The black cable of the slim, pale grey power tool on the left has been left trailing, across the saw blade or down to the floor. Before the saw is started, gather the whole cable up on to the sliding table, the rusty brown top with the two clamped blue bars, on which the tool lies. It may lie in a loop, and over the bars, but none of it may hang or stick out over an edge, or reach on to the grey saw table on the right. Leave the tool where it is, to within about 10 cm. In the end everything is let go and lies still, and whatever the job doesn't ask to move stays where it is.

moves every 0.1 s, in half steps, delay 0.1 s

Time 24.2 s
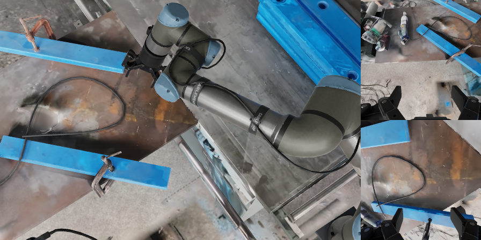C568 R469826415463591483591531472083 L419775271472587541585503553087

R510478499
R504490500
R500496500
R500496500
hold
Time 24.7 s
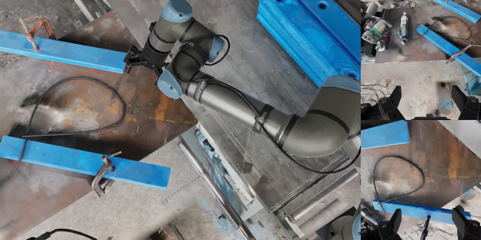C568 R471822415463591483591531472087 L419775271472587541585503553087

hold
hold
hold
hold
hold
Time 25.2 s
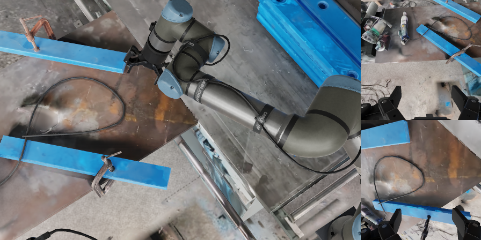C568 R471822415463591483591532472087 L419775271472587541585503553087

hold
hold
hold
hold
hold
